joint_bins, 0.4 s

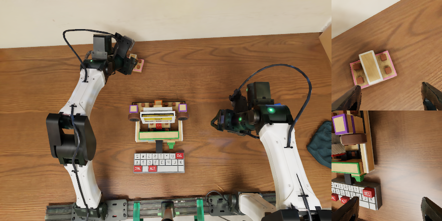R joints -3 76 65 -66 -25 9, 263 -195 181, 20 40 -89, -12 -89 -43, 59. L joints -8 124 104 -26 18 19, 568 131 146, 60 -37 -71, -53 -85 -1, 60. Camera 48 -5 911, 35 0 -94, -4 -100 -1

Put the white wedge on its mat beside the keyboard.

128 128 128 128 128 128 165 124 142 125 150 102 101 168
